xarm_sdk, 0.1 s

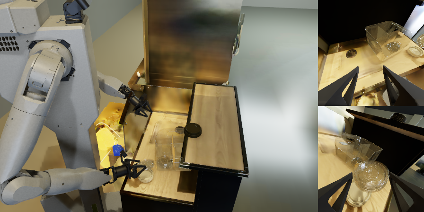R 324 -114 121, 94 34 -7, 34 -85 40, 88. L 400 267 184, 69 -52 -51, -60 -80 0, 60. Camera 306 -1034 1135, 10 82 -56, 99 -12 0
right.set_servo_cartesian([324.4, -114.4, 121.5, 100.2, -66.2, 100.3])
right.set_gripper_position(832)
left.set_servo_cartesian([400.3, 266.7, 184.4, -179.5, -59.6, -37.5])
left.set_gripper_position(570)

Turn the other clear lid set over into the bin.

right.set_servo_cartesian([325.4, -116.5, 146.8, 96.9, -56.6, 103.1])
right.set_gripper_position(799)
left.set_servo_cartesian([400.5, 266.9, 184.5, -179.3, -59.6, -37.6])
left.set_gripper_position(568)
